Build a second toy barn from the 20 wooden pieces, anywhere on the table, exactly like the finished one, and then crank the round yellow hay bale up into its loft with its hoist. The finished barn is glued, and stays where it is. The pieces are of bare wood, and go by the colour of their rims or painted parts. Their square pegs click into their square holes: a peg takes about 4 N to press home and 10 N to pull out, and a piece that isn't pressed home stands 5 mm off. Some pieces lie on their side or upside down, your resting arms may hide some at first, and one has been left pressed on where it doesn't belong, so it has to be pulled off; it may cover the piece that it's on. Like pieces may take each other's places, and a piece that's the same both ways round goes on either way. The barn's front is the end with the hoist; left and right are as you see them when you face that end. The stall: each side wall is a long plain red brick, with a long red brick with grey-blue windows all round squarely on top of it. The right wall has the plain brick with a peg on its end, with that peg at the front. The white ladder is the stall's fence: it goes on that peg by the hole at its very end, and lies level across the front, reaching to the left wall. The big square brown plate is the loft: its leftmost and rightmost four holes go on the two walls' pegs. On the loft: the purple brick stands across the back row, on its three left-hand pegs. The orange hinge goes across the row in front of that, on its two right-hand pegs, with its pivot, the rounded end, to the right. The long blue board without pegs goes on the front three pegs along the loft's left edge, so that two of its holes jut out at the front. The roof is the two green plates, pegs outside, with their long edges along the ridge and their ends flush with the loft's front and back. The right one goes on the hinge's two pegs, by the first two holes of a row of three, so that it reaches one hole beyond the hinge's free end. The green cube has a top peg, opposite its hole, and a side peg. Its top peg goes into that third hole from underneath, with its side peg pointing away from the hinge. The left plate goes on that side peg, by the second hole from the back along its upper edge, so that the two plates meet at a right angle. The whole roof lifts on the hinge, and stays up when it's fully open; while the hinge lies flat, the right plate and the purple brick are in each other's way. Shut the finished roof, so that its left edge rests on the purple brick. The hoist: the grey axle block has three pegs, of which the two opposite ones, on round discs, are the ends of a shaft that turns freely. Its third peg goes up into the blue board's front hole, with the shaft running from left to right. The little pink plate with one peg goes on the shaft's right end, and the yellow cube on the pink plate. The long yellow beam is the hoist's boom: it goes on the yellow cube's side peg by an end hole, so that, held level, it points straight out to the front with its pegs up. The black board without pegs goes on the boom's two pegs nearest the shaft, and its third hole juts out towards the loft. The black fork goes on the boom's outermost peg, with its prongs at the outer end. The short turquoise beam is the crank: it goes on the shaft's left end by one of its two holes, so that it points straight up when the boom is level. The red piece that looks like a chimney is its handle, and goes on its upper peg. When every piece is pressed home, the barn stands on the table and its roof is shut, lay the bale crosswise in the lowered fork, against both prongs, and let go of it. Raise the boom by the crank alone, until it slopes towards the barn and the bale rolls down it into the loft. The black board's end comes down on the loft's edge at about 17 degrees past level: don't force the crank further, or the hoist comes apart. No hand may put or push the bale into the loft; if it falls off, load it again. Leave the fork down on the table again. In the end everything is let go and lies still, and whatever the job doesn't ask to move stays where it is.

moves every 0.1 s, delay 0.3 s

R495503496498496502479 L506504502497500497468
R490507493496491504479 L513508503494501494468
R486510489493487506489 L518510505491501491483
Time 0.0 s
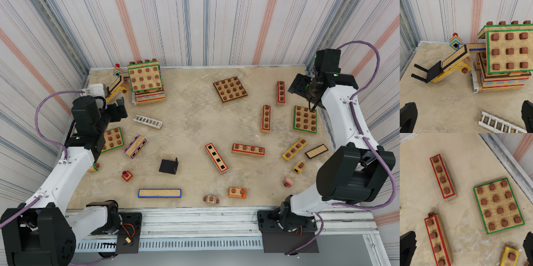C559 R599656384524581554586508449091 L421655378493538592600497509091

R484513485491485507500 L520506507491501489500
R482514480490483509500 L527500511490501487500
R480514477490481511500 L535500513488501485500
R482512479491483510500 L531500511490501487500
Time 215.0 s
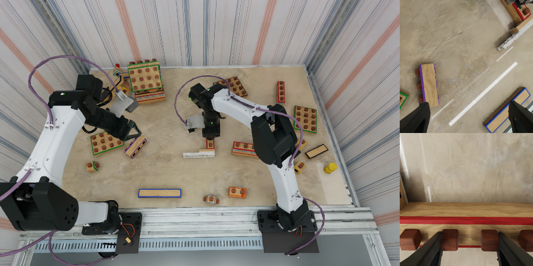C559 R512699365500600501497499600045 L444661350547586522578471445069

L487487509492482477500
L488487508493484478500
L492487506494487481500
L494489505495490484500
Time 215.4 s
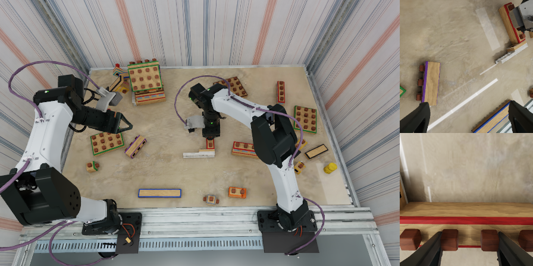C559 R512699365500600501497499600045 L436659354556579526582455464069

L496490504496492486500
L496491503496494488500
L496492503497494489500
L497492502497495490500
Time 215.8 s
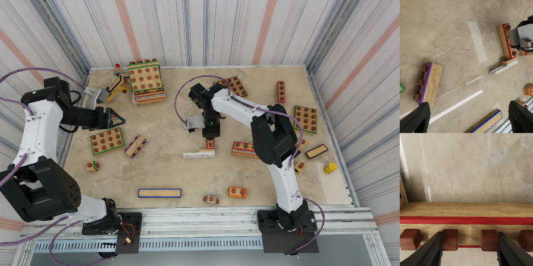C559 R512699365500600501497499600045 L432658355560574531580446475069

L497492502497495490500
L496493502497495490500
L498493502497496491500
L501493501497497492500
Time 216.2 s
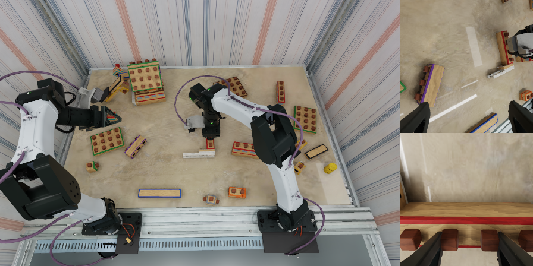C559 R512699365500600501497499600045 L429658356562571534579442480069

L504493500498498492500
L504493500498498493500
L504494500498498493500
L504494500498499493500
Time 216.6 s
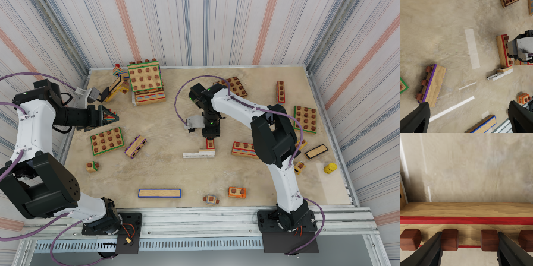C559 R512699365500600501497499600045 L428657357562570535578440482069

L503495500498499494500
L503496500499499496500
L502498499
hold
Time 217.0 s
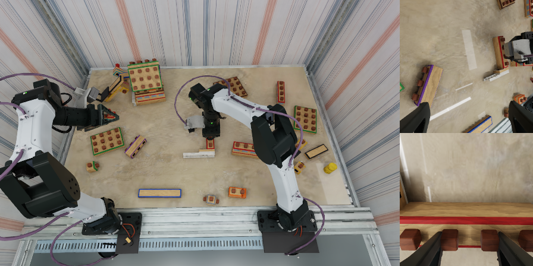C559 R512699365500600501497499600045 L428656357565568535576437484069

hold
hold
hold
R500499498
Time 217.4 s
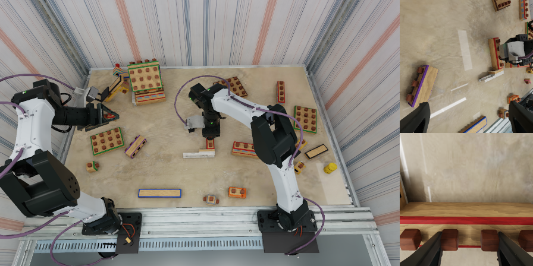C559 R512699365500600501497499600045 L429656357566567535574435485069

R498498497
R499498497499500500514
R499498498499500500513
R499498498499500500512
R498497499
R498498498
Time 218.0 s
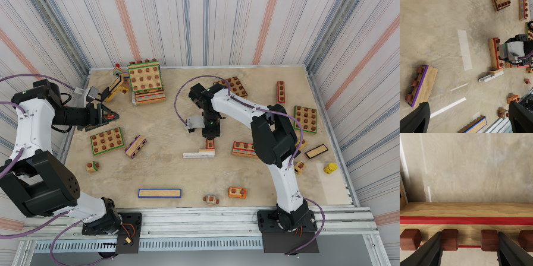C559 R512700365501600500497500600057 L429656357566567535574434485069

R498498499
R501483499499502500500
R504469499499504500500
R509469506500508501500
R513475512502512502500
R518483515502515502500
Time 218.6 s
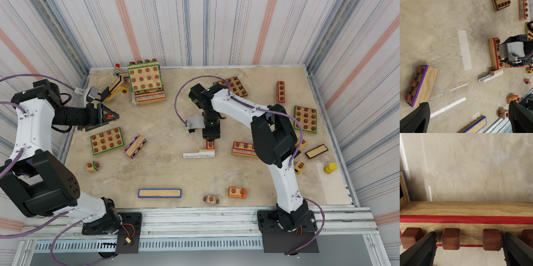C559 R512699365501600500497500600057 L429656357566567535574434485069

R520483519504517503500
R526484523505520504500
R531484526506523505500
R524484521506519504500
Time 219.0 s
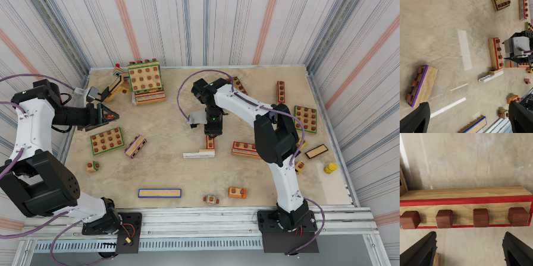C559 R517696368501600499507500600057 L429656357566567535574435485069

R525483524507521505500
R526483525508522506500
R519484521508518505500
R525483524509520505500
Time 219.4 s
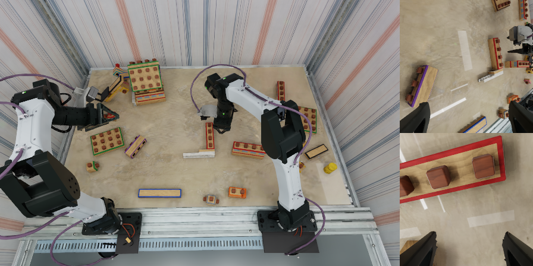C559 R527696373502600499525501597057 L429656357566567535574435485069

R527483527509521506500
R521483523509518505500
R525482527509519505500
R527482529509520505500
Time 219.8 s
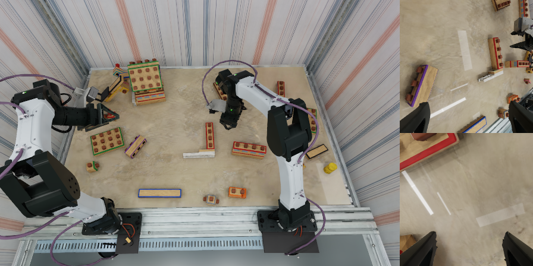C559 R535696378501600500541499591057 L429656357566567535574435485069

R524481528509518505500
R527480533509520505500
R528479537510520505500
R526480537509519505500
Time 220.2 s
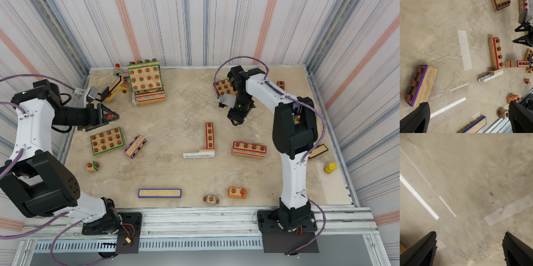C559 R545696382500600502556498583057 L429656357566567535574435485069

R530486533507519505500
R532493530505520504500
R532498527503519504500
R534499526502519504500
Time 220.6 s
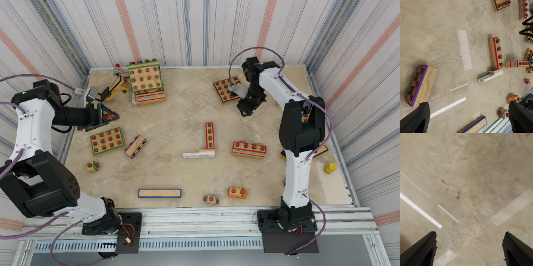C559 R553691390499600509568494573057 L429656357566567535574435485069

R536498524502519505500
R536497521502519505500
R538497518502520505500
R538498518502520505500
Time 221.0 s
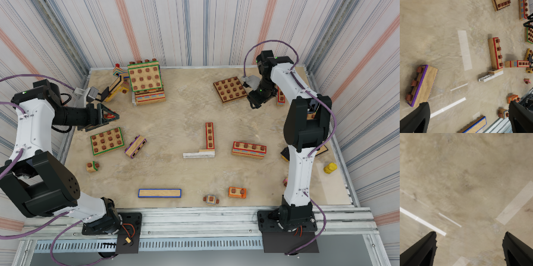C559 R566690399500599514581492558057 L429656357566567535574435485069

R537498517502519505500
R539499516502520505500
R540499514502521505500
R538499513503520505500
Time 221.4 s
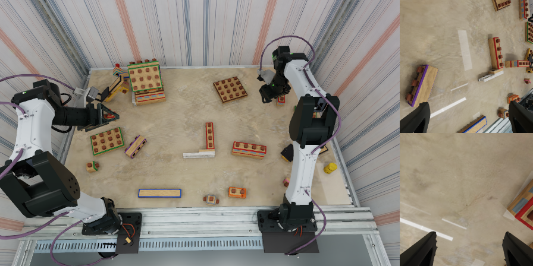C559 R579689404500599517591493542057 L429656357566567535574435485069

R529501513503519505500
R519502514503518504500
R512503515503517504500
R512503515502517504500
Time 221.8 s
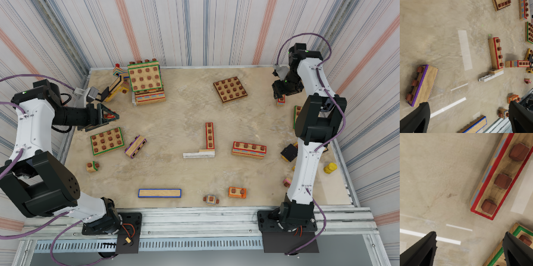C559 R593689407502598519597493524057 L429656357566567535574435485069

R507505518503519504500
R504506520503520504500
R502507518503520504500
R501505515502516503500
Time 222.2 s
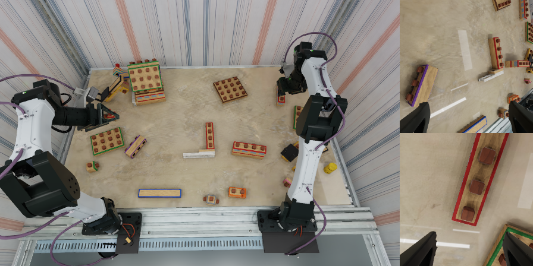C559 R595690412503598521599495511057 L429656357566567535574435485069

R500504512502513502500
R500503512503510501500
R500504512503509501500
R499505514503508501500
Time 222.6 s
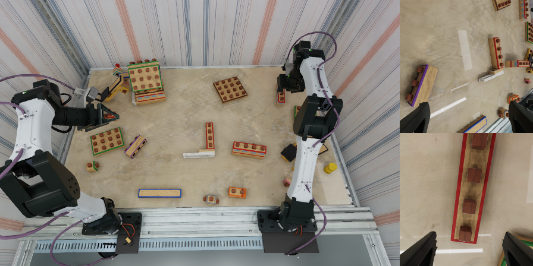C559 R596691416503597522600498496057 L429656357566567535574435485069

R499505516504508500500
R499505514503508500500
R500503511502506500500
R501501510503505500500
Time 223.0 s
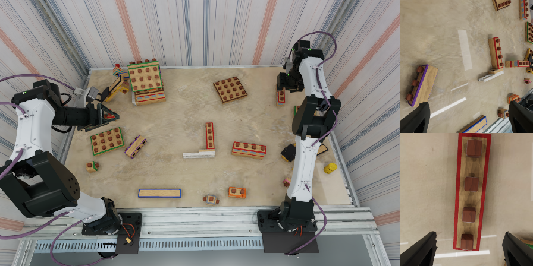C559 R595692418503597523600499491057 L429656357566567535574435485069

R502501505501504499500
R501502503501503499500
R501502503501503499500
R502502504501503499500
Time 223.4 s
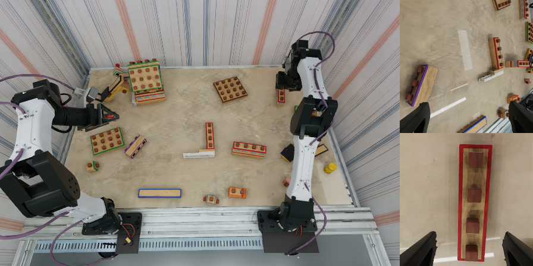C559 R595693420503597525599500487057 L429656357566567535574435485069

R501502503
R501502502
R501502503
R501502502
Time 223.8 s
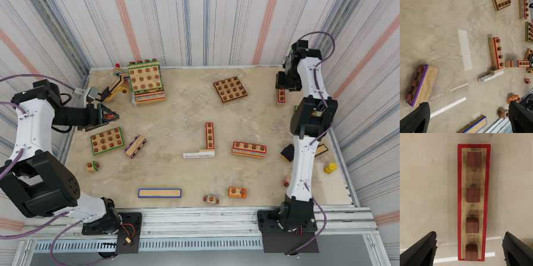C559 R595693420504597524599500485057 L429656357566567535574435485069

R501502502
R501500503
R500499503
R500499503
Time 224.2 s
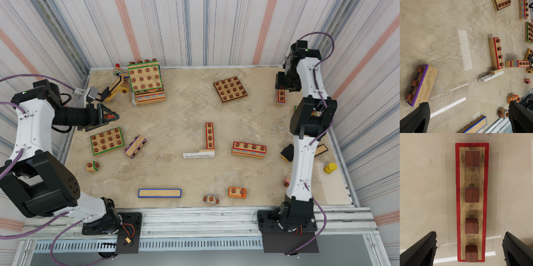C559 R595694420504597524599499484057 L429656357566567535574435485069

R500497502
R500496502
R500496502
R500496502
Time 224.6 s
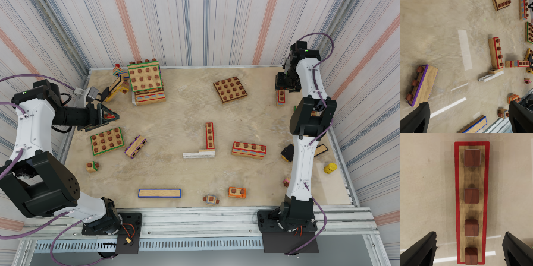C559 R595694420504597523599499484057 L429656357566567535574435485069

R500496502
R500497502
R500497502
R500498501
R500498501
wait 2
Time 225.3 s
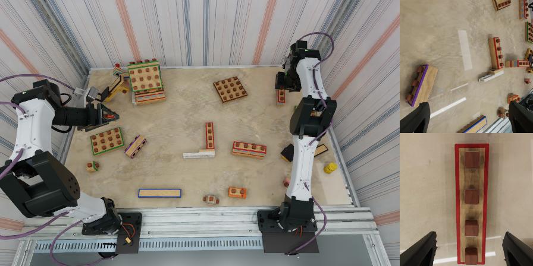C559 R595694420504597524599499484057 L429656357566567535574435485069

hold
R501506504501499500500
R503512508502499499500
R504519509
R504527506
R504527502
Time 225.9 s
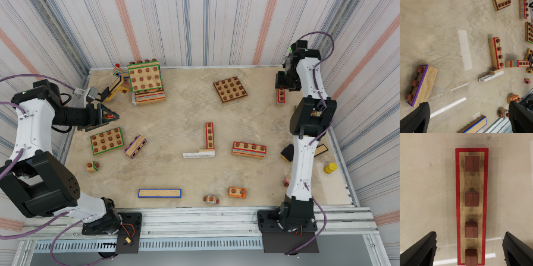C559 R595693421505596526599499484057 L429656357566567535574435485069

R503529500497499500500
R503527500
R503527499497499500500
R503524499497499500500
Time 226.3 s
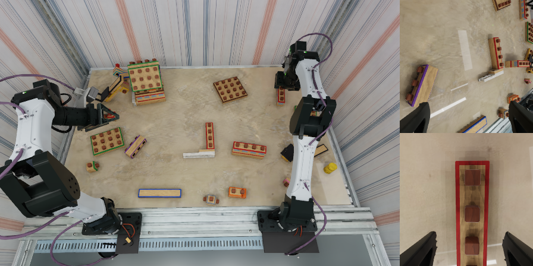C559 R596696424505596529599500484057 L429656357566567535574435485069

R503523498496499500500
R503524497496499500500
R503522497496499500500
R503520498497499500500
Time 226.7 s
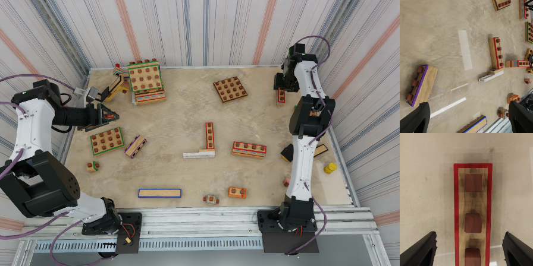C559 R596699425505596529599500484057 L429656357566567535574435485069

R503521498497499500500
R503520497497499500500
R503519496496499500500
R503518495496499500500
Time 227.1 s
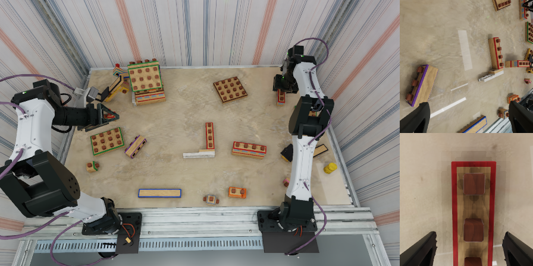C559 R596702425505596529599500484057 L429656357566567535574435485069

R503517495496499500500
R503514495496499500500
R503513495497499500500
R502512496497499500500
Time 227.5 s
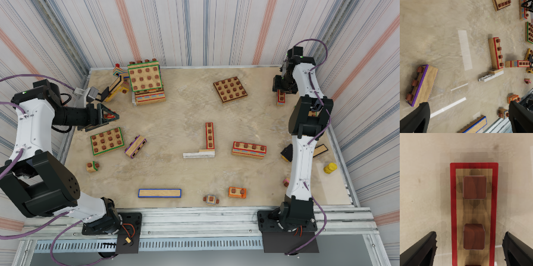C559 R596703425505596528599500484057 L429656357566567535574435485069

R501508497498499500460
R501505498499500500460
R501503498499500500462
R500502498499500500470
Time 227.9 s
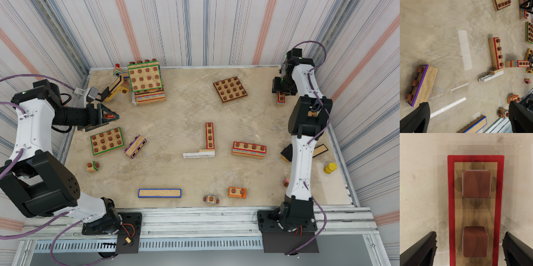C559 R596706424505596526599499485038 L429656357566567535574435485069

R500502499499500500470
R500502499499500500470
R500502499
hold
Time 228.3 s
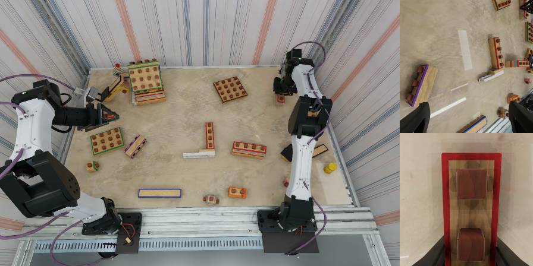C559 R596706424505596526599499485031 L429656357566567535574435485069

R500502499
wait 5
R494489496
R489477493497501501490
R476471494499500501490
R464467494
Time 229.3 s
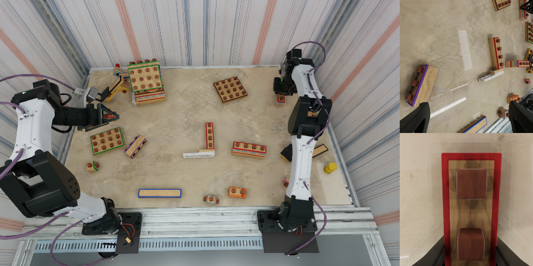C559 R596706425505596526599499485031 L429656357566567535574435485069

R453466493502500500490
R449461491503501500490
R451454490505502501490
R451451490506501502490
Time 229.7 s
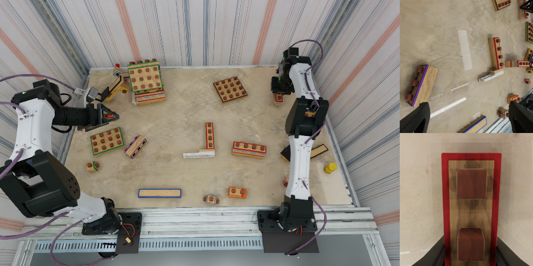C559 R589706424505597522599498488031 L429656357566567535574435485069

R466451494507502502490
R469448493508503502490
R469446491509503502490
R464443487509503501490
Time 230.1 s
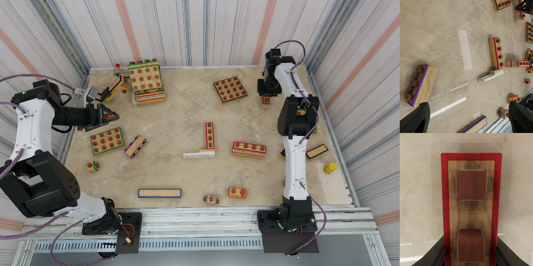C559 R576705420505598519600497491031 L429656357566567535574435485069

R471444493510503501490
R468445493511502501490
R468447488510503502490
R466448484509503502490
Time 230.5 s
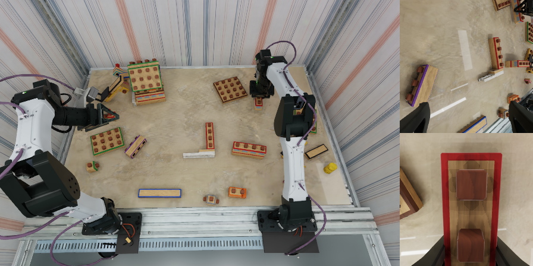C559 R564701415504598518600497492031 L429656357566567535574435485069

R473449492511503502490
R470448491512503502490
R468450487511503503490
R464451483511503503490
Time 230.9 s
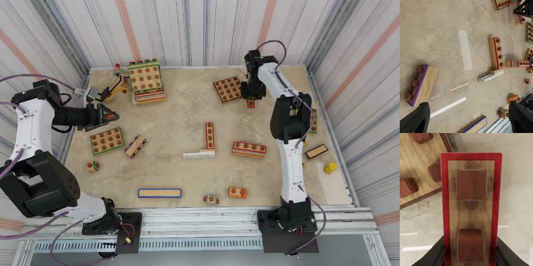C559 R555698410504599517600497494031 L429656357566567535574435485069

R473452490512503503490
R473453488512503503490
R473456485513503503490
R469458479512503503490
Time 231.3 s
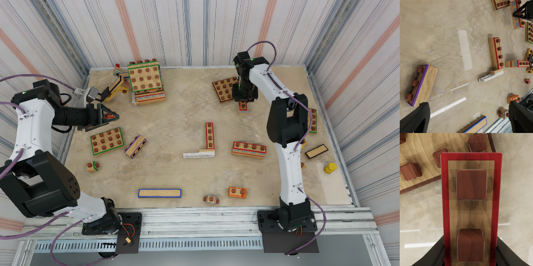C559 R545695403504599516600496496031 L429656357566567535574435485069

R475458487512503504490
R473458486513502505490
R475462483513503505490
R474464474512503504490
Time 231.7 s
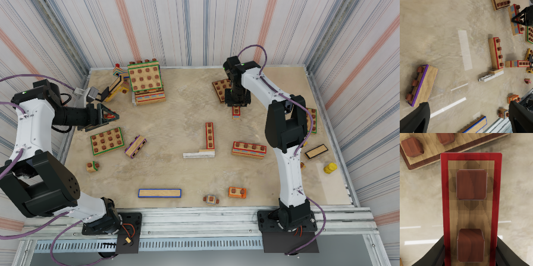C559 R536694396505599516600495498031 L429656357566567535574435485069

R478462484512503505490
R476463483513503506490
R479465480513503506490
R479468471511503505490
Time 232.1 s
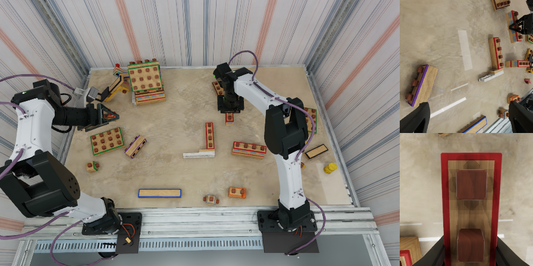C559 R529694387505598517600495500031 L429656357566567535574435485069

R481466481512503506490
R480467480512502507490
R484470477511503506490
R486472473510503506490
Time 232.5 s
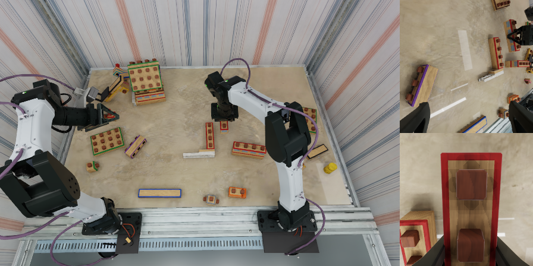C559 R523694377505598518600495502031 L429656357566567535574435485069

R486471479511502506490
R488471483511502507490
R491472487511503507490
R493473489510503506490
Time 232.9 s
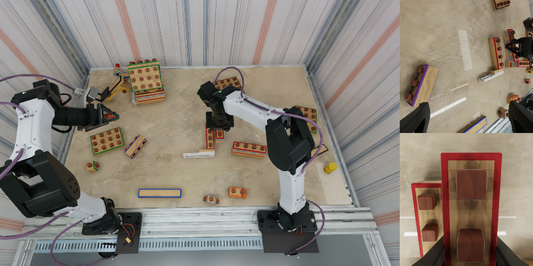C559 R520695369505598519600495503031 L429656357566567535574435485069

R493473491510502506490
R494475495509502506490
R496477497509502506490
R496478499509503507490
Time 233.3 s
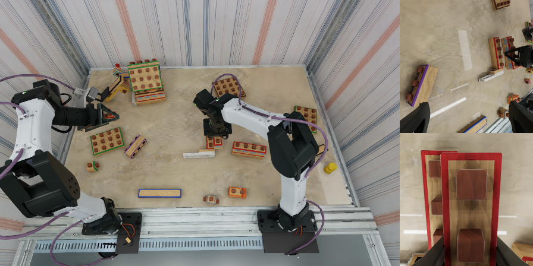C559 R518695363504598520600495505031 L429656357566567535574435485069

R497479500509503506490
R496480501508502506490
R496481501508502506490
R495480501508502506490
